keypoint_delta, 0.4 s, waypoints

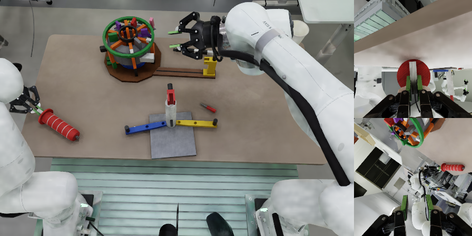R -1 681 600, -85 46 25, 10 61 -78, 31. L -519 985 498, 70 57 -43, 53 0 85, 13. Camera 1036, 1 90 44, 100 -1 0

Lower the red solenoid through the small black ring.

R500500500499497503500503496 L507450504490505490503505513
